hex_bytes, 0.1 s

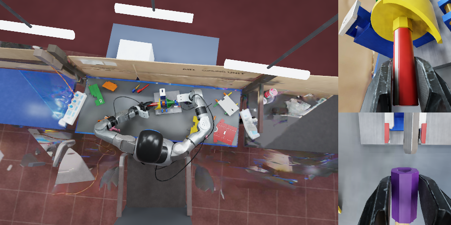R 117 1199 257, -25 97 -4, -10 2 99, 24. L -113 1199 239, 83 34 45, 8 71 -70, 19. Camera 1270, 0 99 15, 100 0 0

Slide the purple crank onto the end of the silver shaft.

800800800800800800FFF800800800800800800FFF
